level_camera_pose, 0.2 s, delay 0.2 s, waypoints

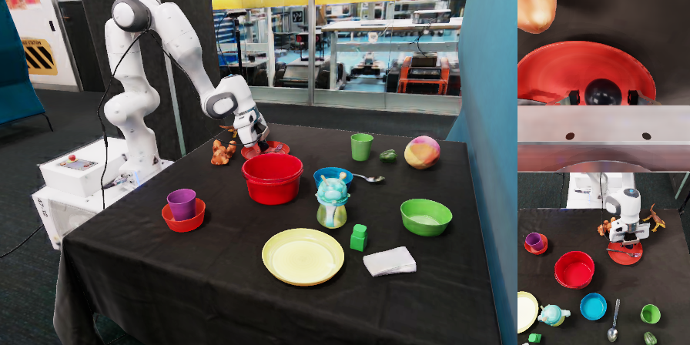R -23 511 1211, 33 94 -9, 27 0 96, 62. Camera 541, -3 46 89, 100 6 0
R494628553533594491527500596062

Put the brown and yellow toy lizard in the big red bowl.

R492617559533594490527501596062
